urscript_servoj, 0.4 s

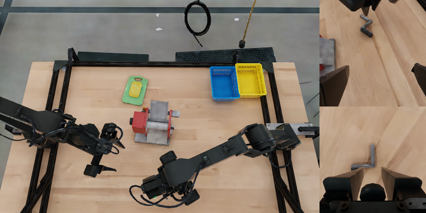R joints 22 135 114 -78 4 -8, -143 -64 53, 13 -11 -99, -86 -50 -6, 32. L joints -16 64 39 -20 1 1, -95 153 150, -21 -68 -70, -96 29 1, 75. Camera -297 2 1028, 41 1 -91, 1 -100 -1
servoj([0.3797, 2.3567, 1.9976, -1.3570, 0.0663, -0.1354]) # right
rq_move(154) # right
servoj([-0.2716, 1.1127, 0.6784, -0.3408, 0.0222, 0.0190]) # left
rq_move(14) # left

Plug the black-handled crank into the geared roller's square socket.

servoj([0.3679, 2.3577, 1.8365, -1.1979, 0.0661, -0.1489]) # right
rq_move(156) # right
rq_move(12) # left
